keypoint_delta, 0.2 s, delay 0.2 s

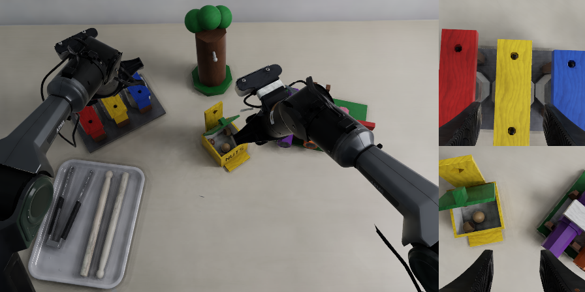R 88 694 361, -15 92 36, 90 -2 44, 38. L -240 722 462, -21 92 34, 85 0 53, 51. Camera 856, 0 91 41, 100 0 0

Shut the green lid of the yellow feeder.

R456505526504505481485506485 L500500500504500502496500498
